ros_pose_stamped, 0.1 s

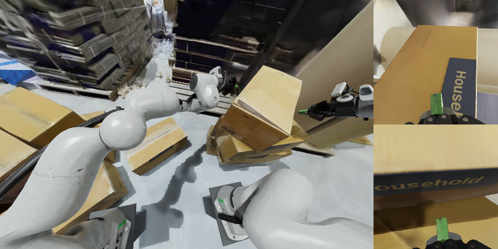R 342 -745 779, 56 24 -79, 64 -74 22, 0. L 593 -453 771, 26 -92 -29, 21 -24 95, 0. Camera 78 -4 1163, 54 -17 -82, -17 -98 9
right_pose: {position: {x: 0.3415, y: -0.7449, z: 0.7787}, orientation: {x: -0.876, y: -0.360, z: -0.321, w: 0.008}}
right_gripper: {position: 0.0000}
left_pose: {position: {x: 0.5933, y: -0.4527, z: 0.7712}, orientation: {x: 0.786, y: 0.162, z: 0.041, w: 0.596}}
left_gripper: {position: 0.0004}

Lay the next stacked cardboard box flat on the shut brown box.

right_pose: {position: {x: 0.3430, y: -0.7444, z: 0.7778}, orientation: {x: -0.874, y: -0.361, z: -0.325, w: 0.011}}
left_pose: {position: {x: 0.5936, y: -0.4523, z: 0.7711}, orientation: {x: 0.786, y: 0.162, z: 0.041, w: 0.596}}
left_gripper: {position: 0.0000}
